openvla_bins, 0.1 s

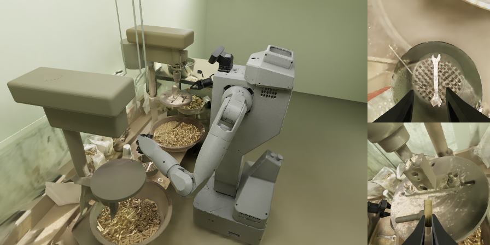R 60 -256 1697, -93 28 25, 21 -15 97, 8. L -257 210 1609, 0 47 88, 96 23 -12, 38. Camera 1240, 0 -83 -56

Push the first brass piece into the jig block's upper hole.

125 128 121 127 127 131 1 128 128 128 128 128 128 107
